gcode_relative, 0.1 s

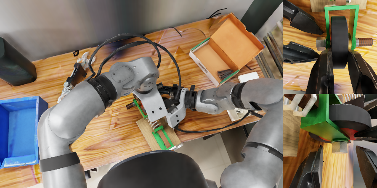R 282 -73 44, 46 81 -37, 49 12 87, 43. L 277 -41 75, 1 0 -100, -18 98 0, 19. Camera 87 15 698, 30 -8 -95, -27 -96 0

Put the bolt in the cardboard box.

T1 G91 G1 X0.0 Y0.5 Z-0.1 A0.0 B0.0 C0.0 S42.1
T2 G91 G1 X0.0 Y0.0 Z0.0 A0.0 B0.0 C0.0 S0.0
